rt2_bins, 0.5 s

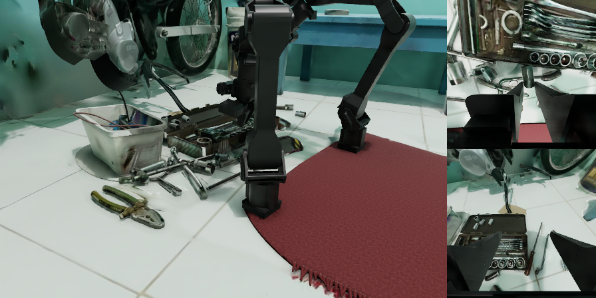R 354 -217 289, 75 3 -66, 3 -100 -1, 86. L 238 20 99, 16 -9 -98, 13 -99 11, 16. Camera -348 712 409, 64 -66 -40, -72 -70 0

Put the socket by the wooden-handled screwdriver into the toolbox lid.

0 128 128 128 128 128 128 0 234 77 134 122 91 84 255
